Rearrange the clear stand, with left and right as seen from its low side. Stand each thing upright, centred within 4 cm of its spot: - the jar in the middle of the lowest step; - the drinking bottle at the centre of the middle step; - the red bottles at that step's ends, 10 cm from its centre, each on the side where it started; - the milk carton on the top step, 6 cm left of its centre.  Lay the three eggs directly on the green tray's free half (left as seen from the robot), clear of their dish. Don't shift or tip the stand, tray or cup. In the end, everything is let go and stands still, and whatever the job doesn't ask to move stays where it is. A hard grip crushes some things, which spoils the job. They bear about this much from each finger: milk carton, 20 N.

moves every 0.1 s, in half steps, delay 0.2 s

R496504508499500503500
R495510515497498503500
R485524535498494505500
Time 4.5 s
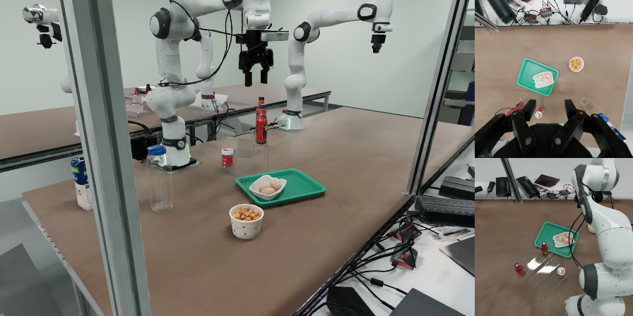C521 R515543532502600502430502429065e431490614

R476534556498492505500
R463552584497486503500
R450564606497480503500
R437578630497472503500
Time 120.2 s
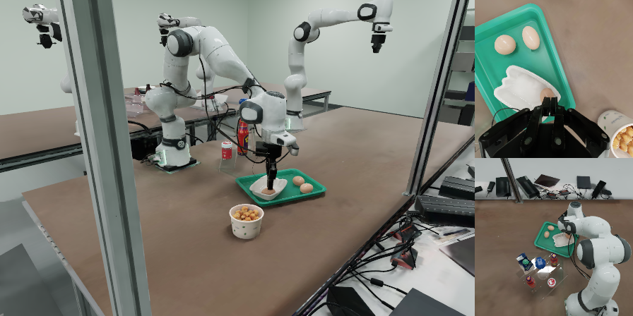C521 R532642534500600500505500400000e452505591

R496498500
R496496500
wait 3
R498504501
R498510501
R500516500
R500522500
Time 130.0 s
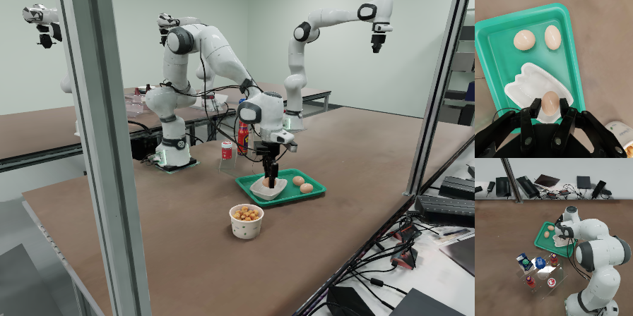C521 R532643543501600499518498402042e451503595

R584472635503552503490
R594484642505558502490
R597490639506562504490
R593498623506558504490
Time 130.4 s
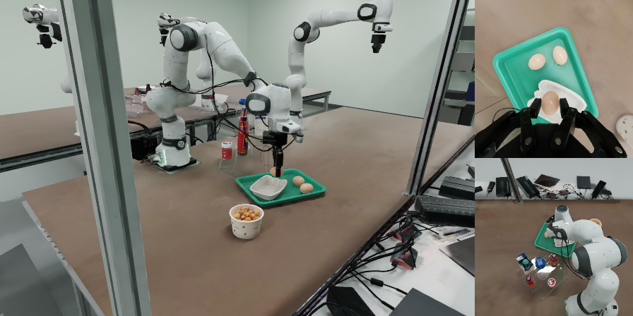C521 R543637559502600498498498400042e453501601

R592510609504554505490
R578530582504544505490
R560548559504536505490
R540560528502528506490
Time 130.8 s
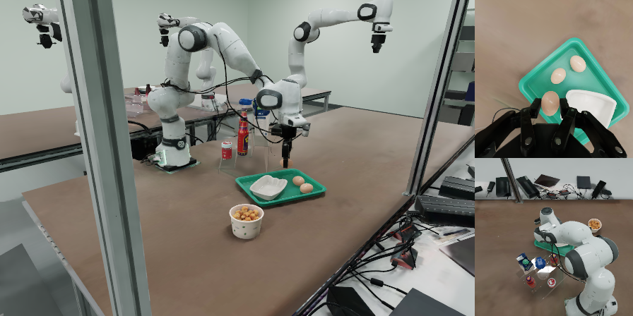C521 R555636579502600499471500404042e458502606

R528568507502522506490
R523562493501516504490
R520556490499512503490
R520546490498508501490
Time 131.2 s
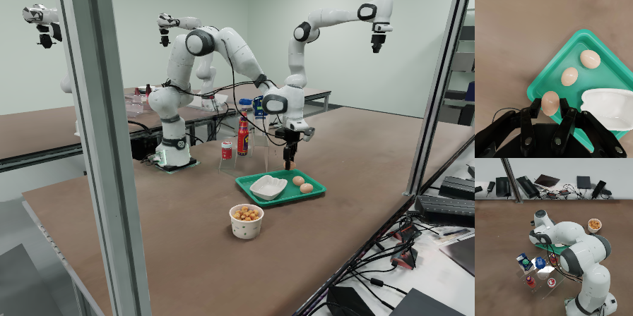C521 R559643586500600501457501410042e464505606

R519536495
R520528497
R518524497
R518522496
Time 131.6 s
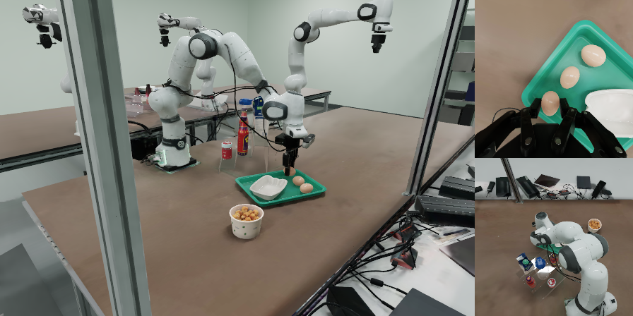C521 R559650585500600501454501411042e467508604

R518520496
R518520496
R518518496
R511514494
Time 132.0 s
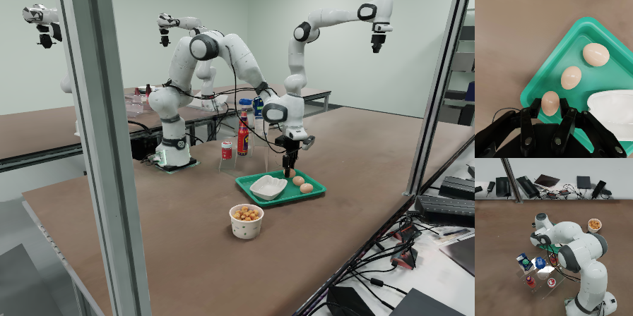C521 R560652585501600501453501411042e468509604

R505512492
R505510492
R506508493
R507508497
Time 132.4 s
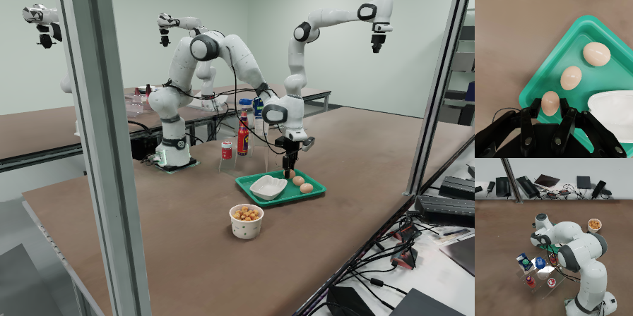C521 R559653585501600501453501412042e468510604

R507508497
R507508497
R507508497
R507508497
R508508499
R508506499
R508504499
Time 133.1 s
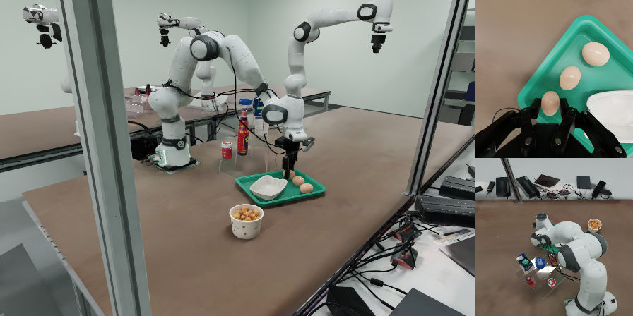C521 R559653584500600500454500411042e469510604

R507502497
R507500497
R507500497
R506500498
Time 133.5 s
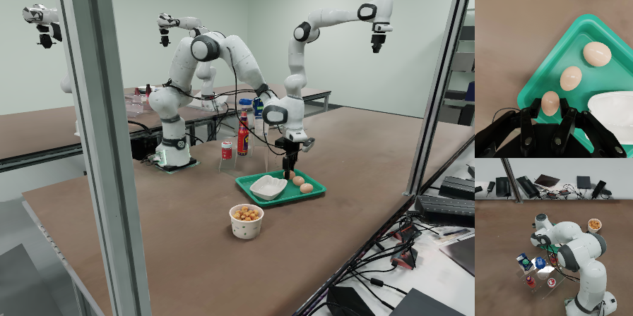C521 R559654584500600500454500411042e469510604

R503502501
hold
hold
hold
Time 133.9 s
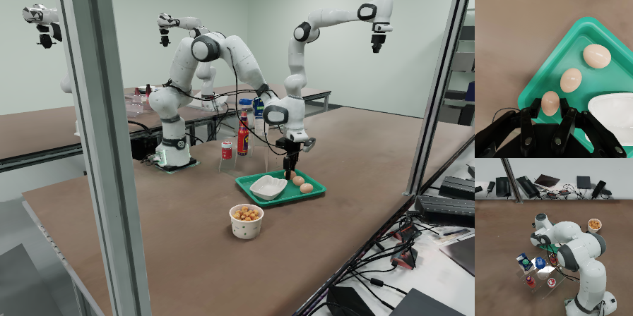C521 R560654584500600500453500412042e469511603

hold
R498500501501500502514
R498500501501500502511
R498500501501500502511
R498500501501500502507
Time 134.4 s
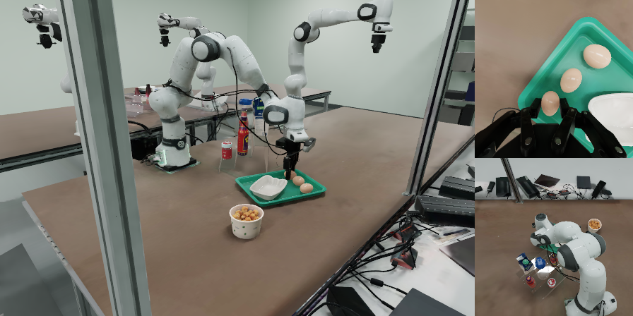C521 R561654584500600500453500412044e470511603

hold
hold
R496498500
R496498501
hold
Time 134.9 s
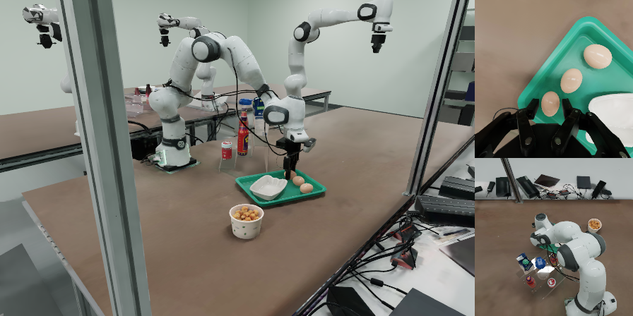C521 R561654584500600500453500412053e470511603

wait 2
R498488501
R498476501
R498450501
R496426501
